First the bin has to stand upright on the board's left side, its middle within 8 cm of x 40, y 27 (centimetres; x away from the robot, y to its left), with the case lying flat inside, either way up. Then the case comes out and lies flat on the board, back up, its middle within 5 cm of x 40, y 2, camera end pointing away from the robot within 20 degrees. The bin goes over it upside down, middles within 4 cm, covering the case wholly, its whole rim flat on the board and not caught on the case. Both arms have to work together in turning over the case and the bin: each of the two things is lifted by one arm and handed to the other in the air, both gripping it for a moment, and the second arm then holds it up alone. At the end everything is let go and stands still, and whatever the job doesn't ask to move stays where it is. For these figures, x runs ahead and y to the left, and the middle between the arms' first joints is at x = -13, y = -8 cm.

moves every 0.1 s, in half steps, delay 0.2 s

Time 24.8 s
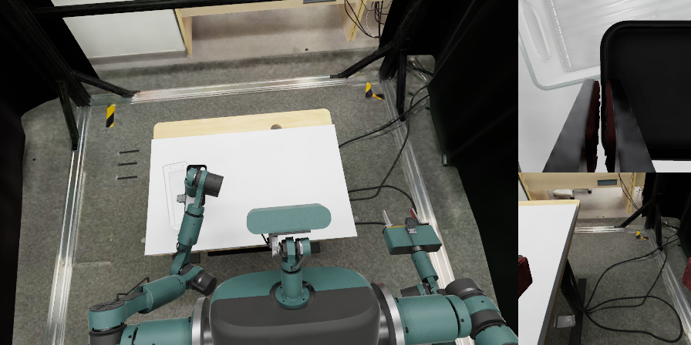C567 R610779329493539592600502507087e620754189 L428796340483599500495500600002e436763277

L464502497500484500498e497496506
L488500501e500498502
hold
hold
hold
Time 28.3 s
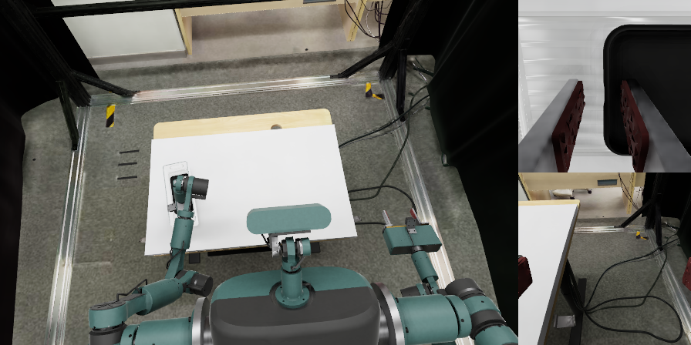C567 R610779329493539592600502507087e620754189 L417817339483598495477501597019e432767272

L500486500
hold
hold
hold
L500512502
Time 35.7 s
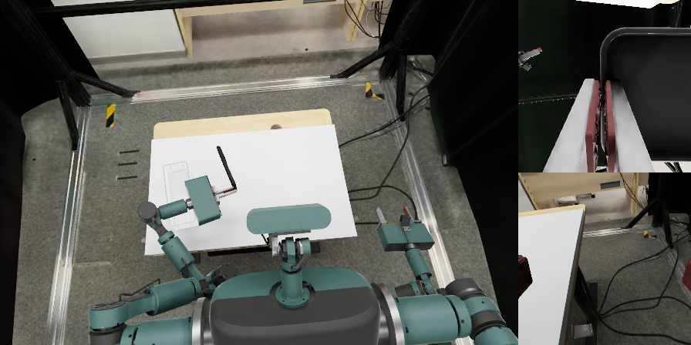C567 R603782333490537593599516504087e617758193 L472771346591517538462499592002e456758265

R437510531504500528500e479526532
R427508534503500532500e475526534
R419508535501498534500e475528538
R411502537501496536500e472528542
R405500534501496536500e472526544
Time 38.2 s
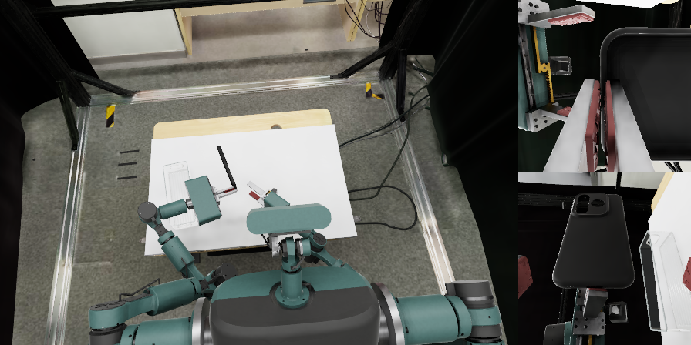C567 R481772348421501562501600500087e585774246 L472771346591517538462499592002e456758265

R494498497e498500502
hold
hold
hold
hold
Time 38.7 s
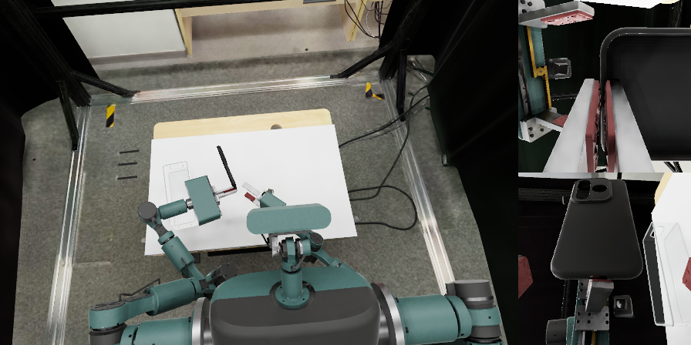C567 R479771347421500561500600500087e584774247 L472771346591517538462499592002e456758265

R491496509500498502500
R483494515
R481492514
R485492515
R487492513502500502500
R487494511e476492502
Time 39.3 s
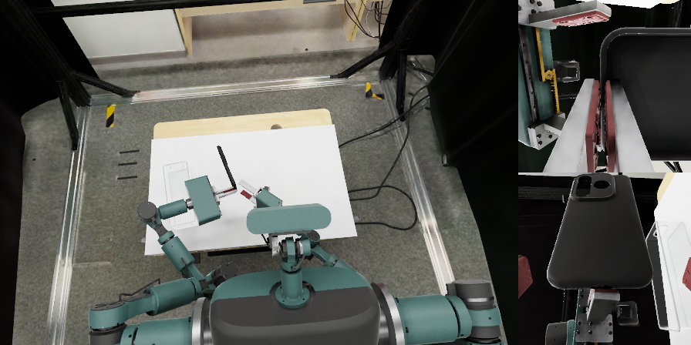C567 R476770349420500560500600500087e581773250 L472771346591517538462499592002e456758265

R489496507
R491498507
R489498507
R489498507
R491498507
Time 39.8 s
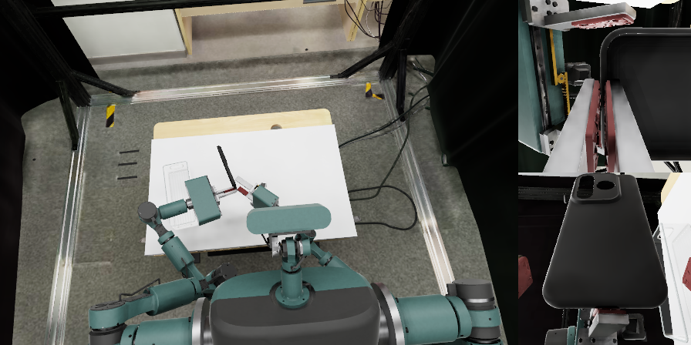C567 R472770352420499560499600501087e577771251 L472771346591517538462499592002e456758265

R491498507
R492498505
R494498503
R494500503
R496500504
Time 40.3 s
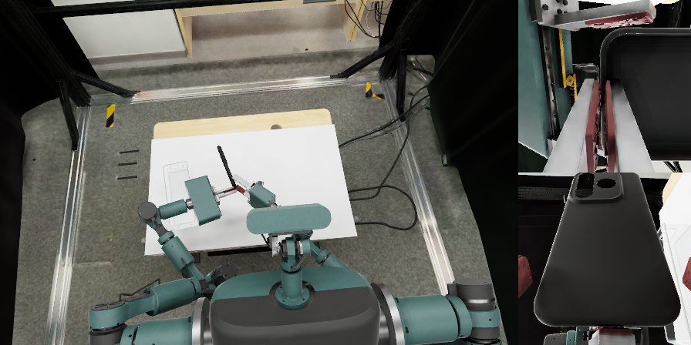C567 R470769353420499560499600501087e574770253 L472771346591517538462499592002e456758265

R494498503
R494500505
R496498504
R496498504
R494500503
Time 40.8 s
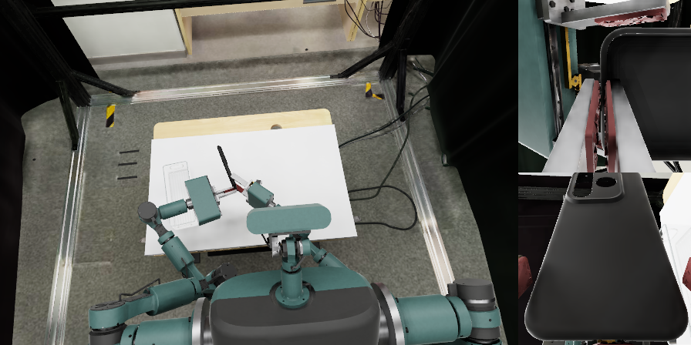C567 R469770354420499560499600501087e572769253 L472771346591517538462499592002e456758265

R494500503
R496498506
R496498506
R496498502
R498498500500500500460
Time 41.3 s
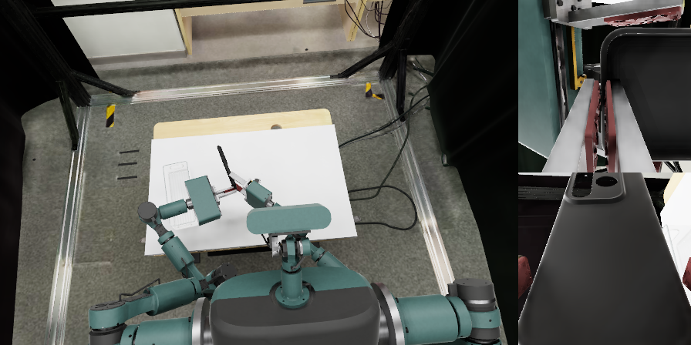C567 R468770356420499560499600501087e571768254 L472771346591517538462499592002e456758265

R500500500500500500460
R500500500500500500460
R500500500500500500460
R500500500500500500460
hold
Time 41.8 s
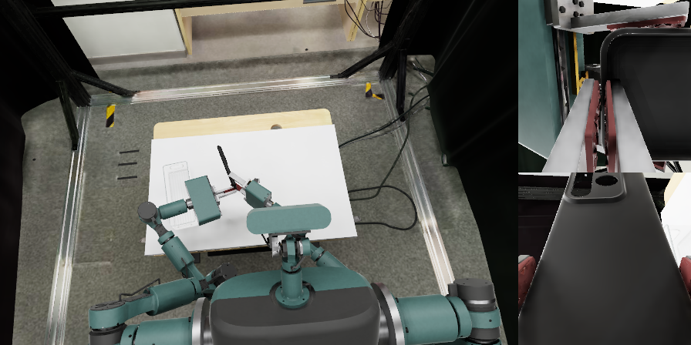C567 R467769356420499560499600501079e570768254 L472771346591517538462499592002e456758265

hold
hold
hold
L500500500500500500520
L500500500500500500520
L500500500500500500510
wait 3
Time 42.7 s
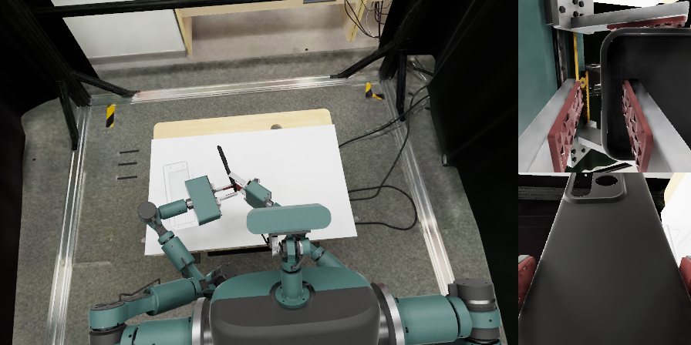C567 R467769356420499560499600501079e570768254 L472771346591517538462499592021e456759265

L492490497
L486480495
L487478493
L485478493e479518492
L486480495e475522490
L494492496
hold
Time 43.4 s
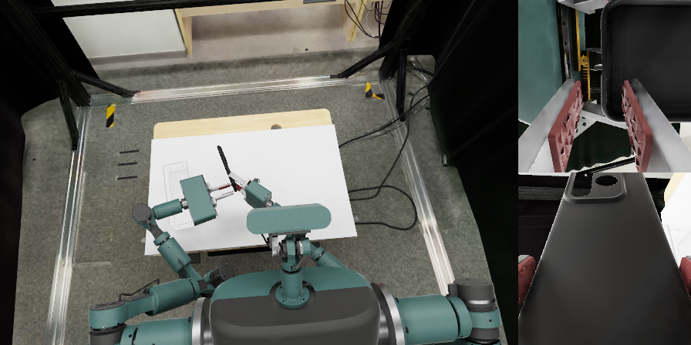C567 R467769356420499560499600501079e570768254 L468765345591517538461500592021e454760265

hold
hold
L498504502502502504500e492502503
L490512505511508517500e475510508
L477522506523516534500e455518514
L465534507532524549500e434524518
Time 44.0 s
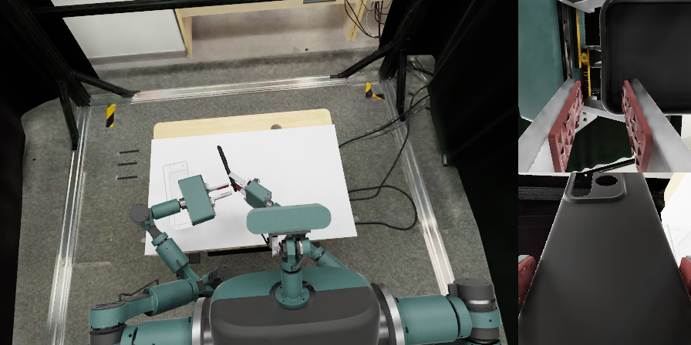C567 R467769356420499560499600501079e570768254 L467766345591519537463496593021e451762265

L453546508537532561500e414524521
L437556507540540572500e398522523
L421560505542546576500e390516523
L403564502539554582500e380508522
L390564499533558583500e378498522
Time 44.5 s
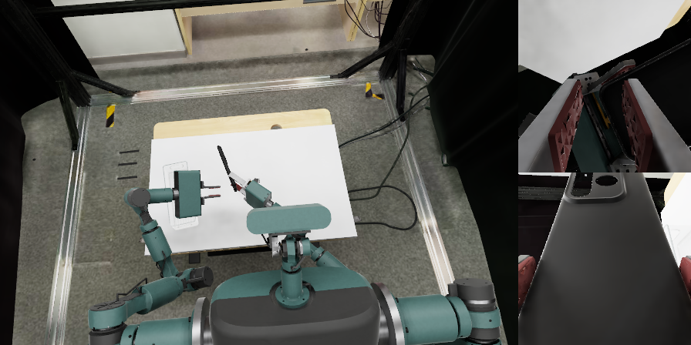C567 R467769356420499560499600501079e570768254 L453779347576561523513451586021e427766271

L382558496527560581500e382488518
L374550493519562578500e386480514
L374542491510558571500e397474511
L387530488505550561500e413474507
L399520489502542550500e428476502
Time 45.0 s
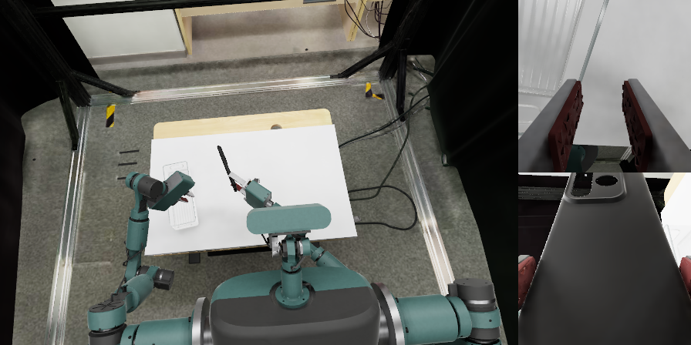C567 R467769356420499560499600501079e570768254 L421794346524596511585473545021e398764275

L424512492499530536500e448480502
L456506494498516522500e470486501
L484502499499506508500e490494501
hold
hold
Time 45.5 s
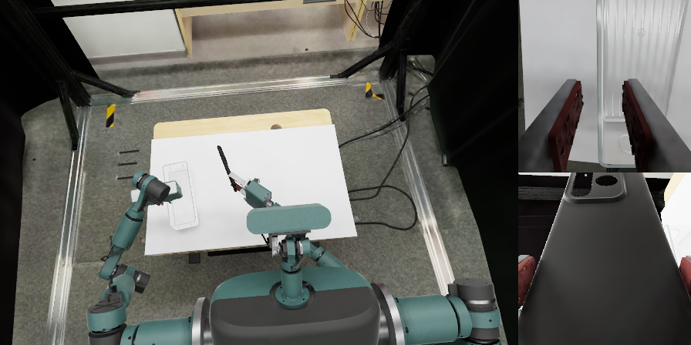C567 R467769356420499560499600501079e570768254 L405797344498600508597500523021e385760276

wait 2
R500508502500500496490e498500500
R496526504505504484490e496498500
R494552503511508469490e492496497
R494574501512510457490e488494497
R498586502519512443490e486492497
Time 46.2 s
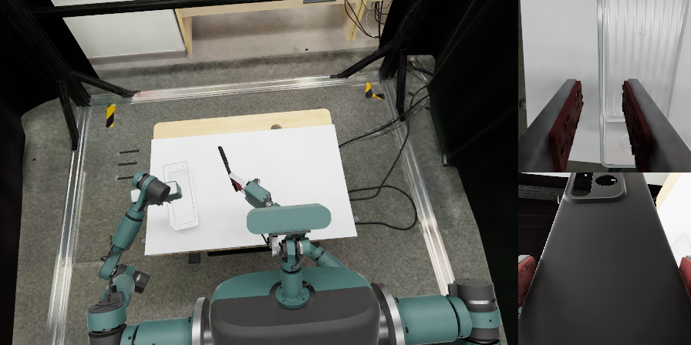C567 R467774357422504562508600503079e569768254 L405797344498600508597500522021e384759276

R508594503524510434490e479488492
R516596497522508430490e477486490
R527590494522508426490e480488494
R537578491523506422490e482488496
R543564490523504424490e482488494
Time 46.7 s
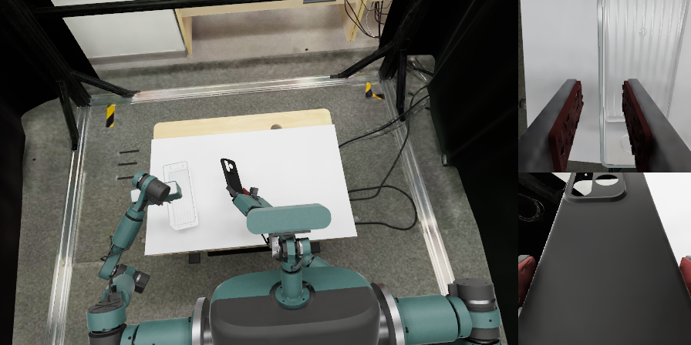C567 R470798357439533572563575518079e565765253 L405797344498600508597500522021e384759276

R547548492520502429490e482488494
R545534492517500437490e484490497
R537522491515500447490e488492497
R529512492509500463490e492494497
R516502495506500478490e496496498
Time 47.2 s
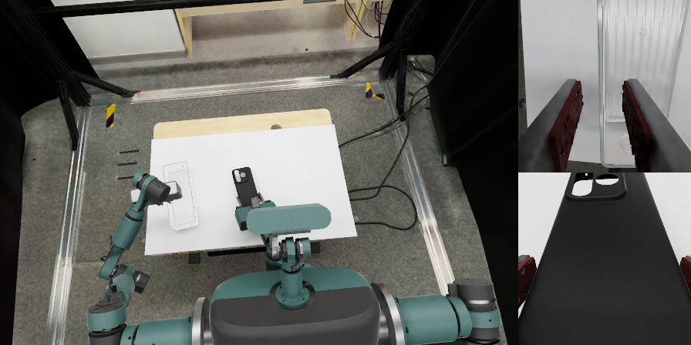C567 R481813354470550581595515526079e561763252 L405797344498600508597500522021e384759276

R506500499503500492490e498498498
hold
hold
hold
hold
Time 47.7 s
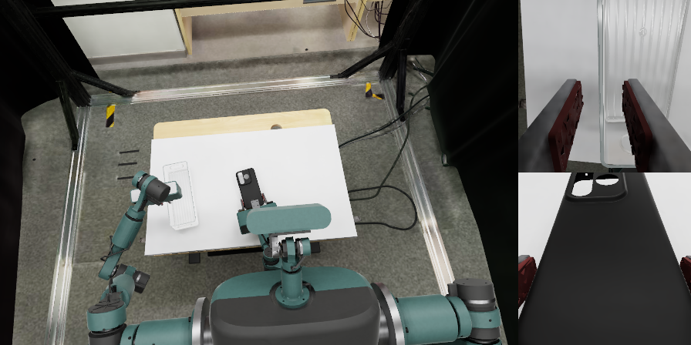C567 R484813353477550583596500527079e560762252 L405797344498600508597500522021e384760276

R500506500 L500512500
R500512500 L500524500
R500514500 L500528498
R500514500 L500528498
R500508500 L500516498e515510493
R500506500 L500516500e517512493
R500510502 L502524500
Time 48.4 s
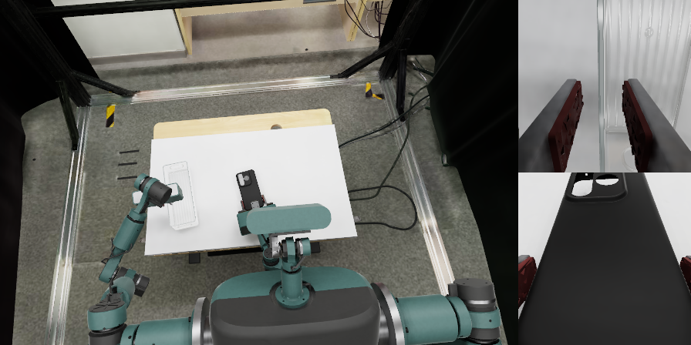C567 R484817353477551583596500527079e560761253 L405803344498600508598500522021e385761274

R500512502 L500526498498498500500
R500512500 L500524500
R500508500 L500518500
R500502500498500500514 L500508500500500500478
R500500500498500500509 L500502500500500500478
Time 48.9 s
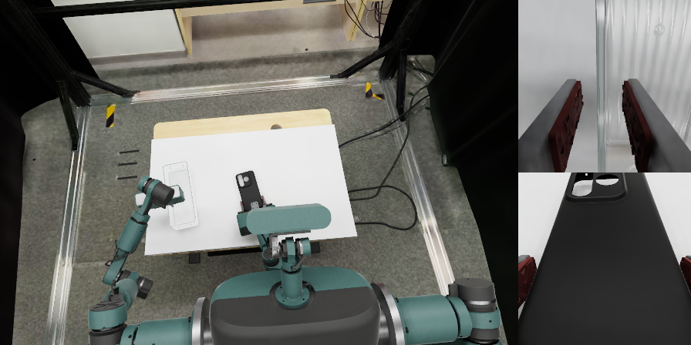C567 R484819353477551583596500527079e560761254 L405808344498600507597500523021e387763273

R500500500500500500506 L500500500500500500493
hold
hold
hold
R500490496 L500488500
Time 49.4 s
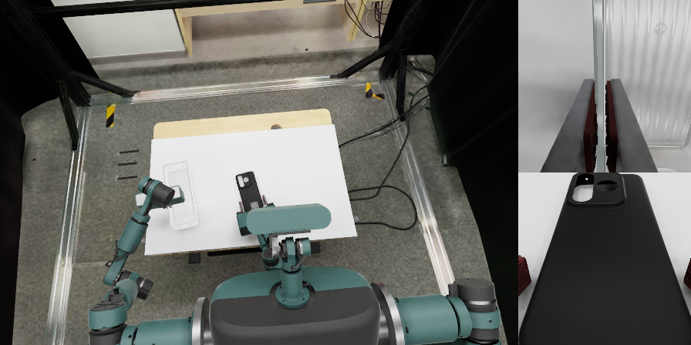C567 R484819353476551583596500527088e560761254 L405809344498600507597500523003e387763272

R503480494 L500476500
R503480494 L500472500e511500507
R503478492 L500472500e513500507
R503478492 L502472502
R503478494 L502472502
R501482494 L502476500
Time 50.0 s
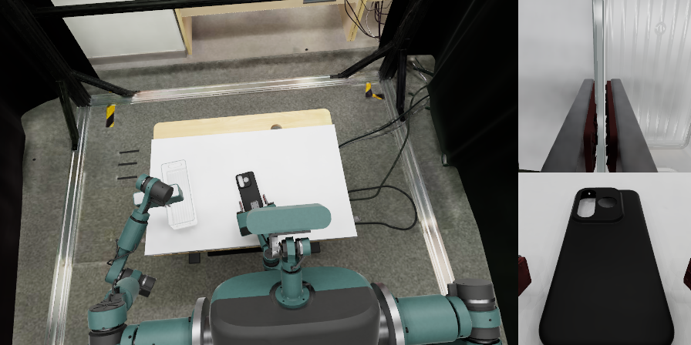C567 R484813352476550583596500528088e560762250 L404802343497600507597501523003e388763274

R500492496 L500488500
hold
hold
hold
R498496498500500504500e502502496
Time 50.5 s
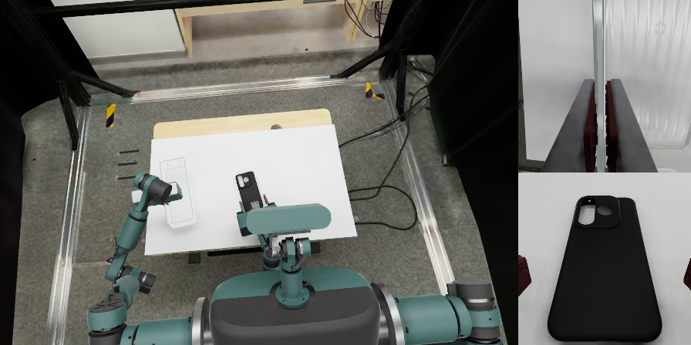C567 R484811351476551583596500528088e560762248 L405799343497600507597501523003e389762276

R495488490497500512500e507504487
R488474479494500520500e510508475
R481460468493500530500e515508465
R477446458493498538500e520510456
R474434450490496541500e523508448
R473422439488496545500e523506444
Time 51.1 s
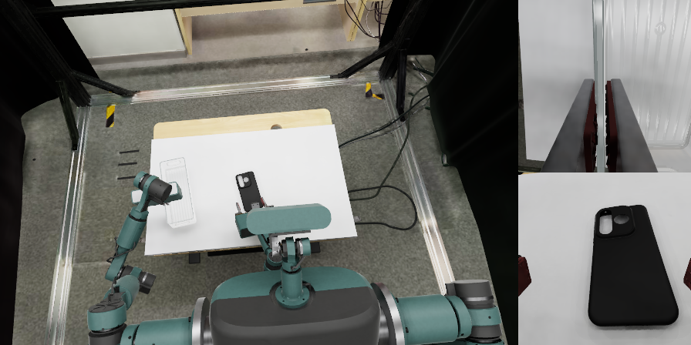C567 R481803346467549581594519527088e562763241 L405799343497600507597501523003e389762276

R477412436490496547500e525502442
R481402440492494547500e523500444
R487408443490494543500e520498450
R492418449491496537500e518496457
R497434462493496530500e513496465
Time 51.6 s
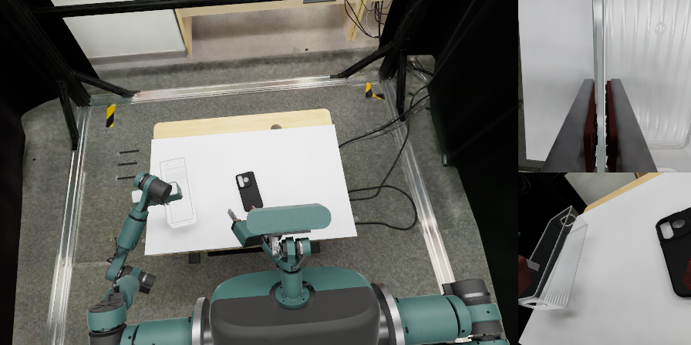C567 R475779331445536575576560527088e568764228 L405799343497600507597501523003e389762276

R500462478497498516500e508496479
R501486492e503500492
hold
hold
hold
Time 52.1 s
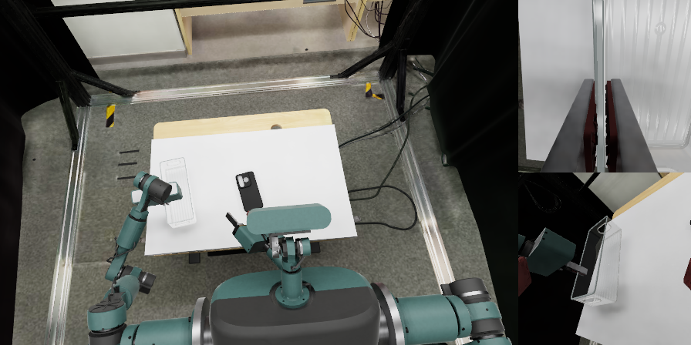C567 R474767324437528573563573526088e571763221 L405799343497600507597501523003e388762276

hold
L502500500500502500497e500500498
L506500501500508498497e498500498
L512502503501516494497e496500498
L520504504501524492497e496500500
L526504504501530490497e496498500
L530502505503534488497e494498499
L534500505503540486497e494498499
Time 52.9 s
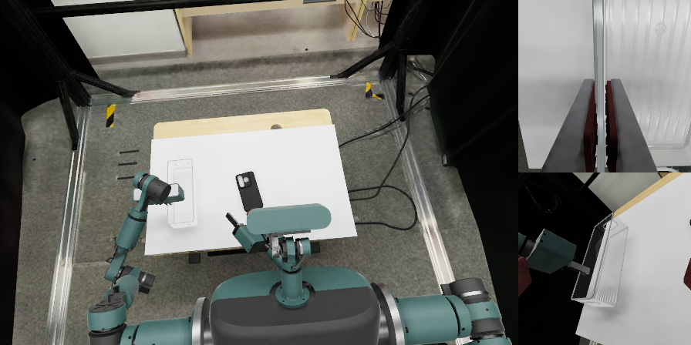C567 R474767324437528573563573526088e571763221 L408800344503600507600496508003e388762275

L538500505506544482497e494496499
L542498506508546481497e492496499
L544496504510548481497e492496501
L548492504512550481497e492496501
L548488506516550479497e492496501
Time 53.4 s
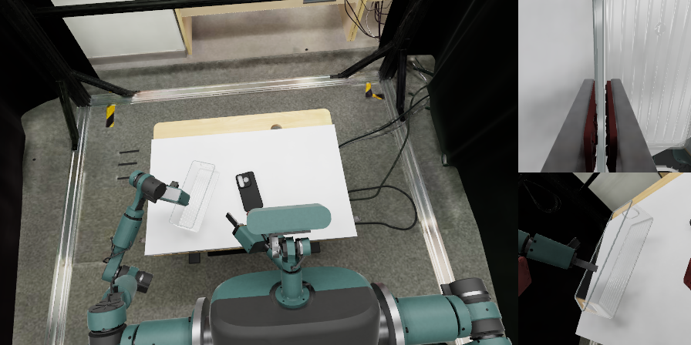C567 R474767324437528573563573526088e571763221 L418800345522597507592481467003e386761275

L546484506518548477497e492496499
L546480506520548478497e492496499
L546478506522546478497e492496501
L544476506524542478497e492496499
L540472505524538480497e492496499
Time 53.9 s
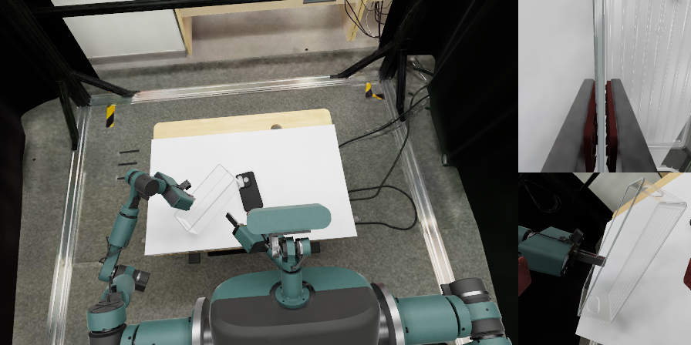C567 R474767324437528573563573526088e571763221 L433795347547588507557475422003e384760275

L536472505524534480497e492496499
L534472505526532480497e492496499
L530472505523528484497e494496499
L524474504521522486497e496496502
L520478506519518488497e496498500
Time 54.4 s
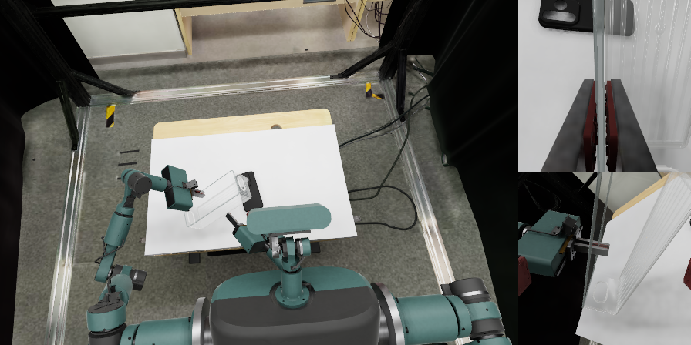C567 R474767324437528573563573526088e571763221 L442788348565576507524489404003e382759275

L516482503515514489497e496498502
L512486503511510493497e498498502
L506492501504506496497e500498502
L502496500e500498502
hold
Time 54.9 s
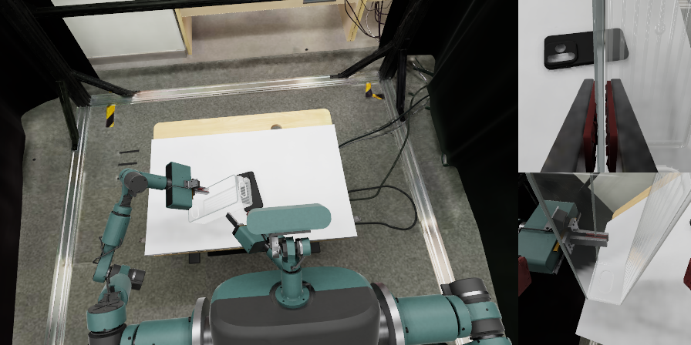C567 R474767324437528573563573526088e571763221 L446783349571570508512499401003e381758275

hold
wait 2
R495502508
R491502513
R491500515
R493500513500498502500
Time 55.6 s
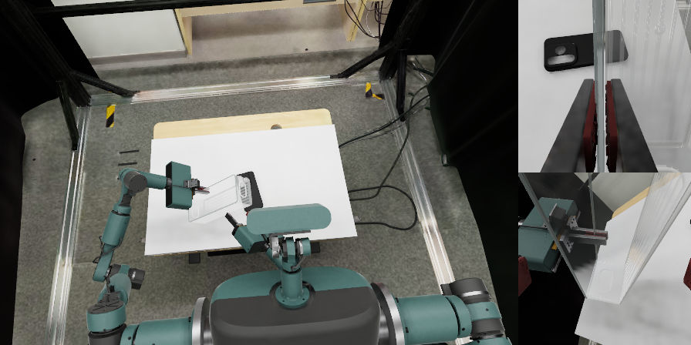C567 R474768324437529573564572526088e571764222 L446783349572569508512499401003e381758276

R493500511
R495500512
R495500510
R493500509
R495502508
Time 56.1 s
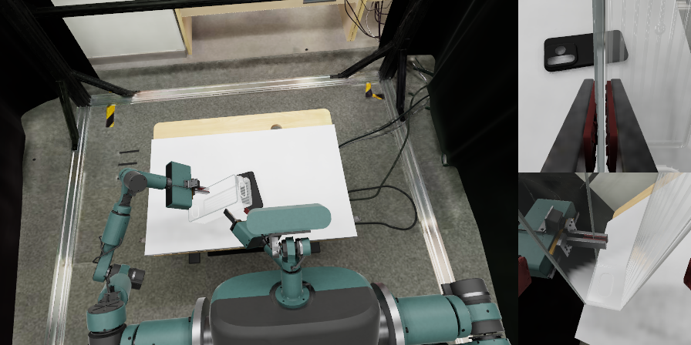C567 R472768328437528572563573526088e569764226 L446783349572569508512499401003e381758276

R495500508
R495500508
R497500506
R497502506
R496500506
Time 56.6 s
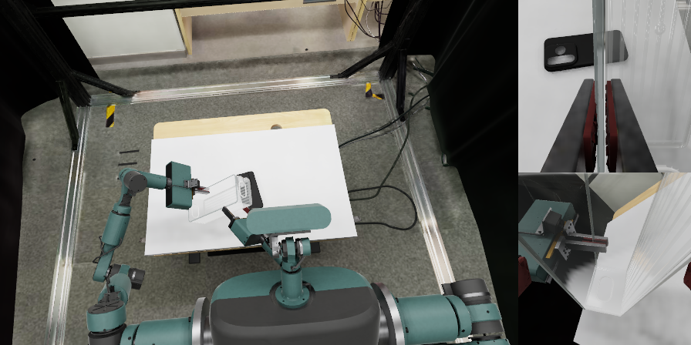C567 R471768330437528572563573527088e568764228 L446783349572569508512499401003e381758276

R496500506
R497500506
R497500506
R497500506
R497500506
